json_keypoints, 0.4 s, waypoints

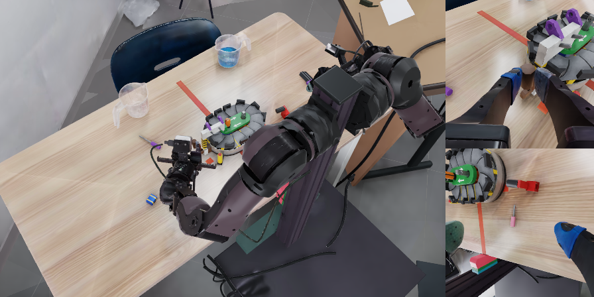R 222 -242 156, 45 50 -74, -4 -82 -57, 92. L 314 146 101, 63 -72 -29, -73 -67 7, 13. Camera -261 462 1105, 43 -31 -85, -59 -81 0
{"right": {"points": [168.2, -301.0, 245.3, 224.7, -195.6, 188.3, 220.1, -287.6, 124.1]}, "left": {"points": [237.7, 232.3, 135.4, 301.3, 134.7, 102.3, 325.8, 157.1, 99.9]}}

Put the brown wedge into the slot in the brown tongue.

{"right": {"points": [168.0, -300.9, 245.2, 224.1, -195.3, 187.9, 219.7, -288.0, 123.8]}, "left": {"points": [244.2, 222.8, 126.9, 311.8, 128.9, 93.5, 326.9, 142.0, 93.2]}}
